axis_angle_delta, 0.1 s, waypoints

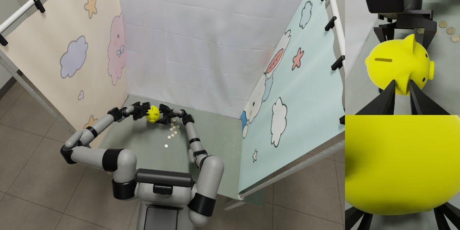R 522 112 68, -6 90 -44, 100 7 1, 72. L 490 169 165, 33 -59 -74, -94 -23 -23, 17. Camera -147 -32 1242, 51 3 -86, 8 -100 1

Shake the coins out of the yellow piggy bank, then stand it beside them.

right position: -1.1 1.1 -0.4; rotation: 0.58 -0.72 0.38 0.3; gripper: 6.2
left position: -1.0 1.2 -0.4; rotation: 0.38 0.92 0.10 0.1; gripper: 0.2
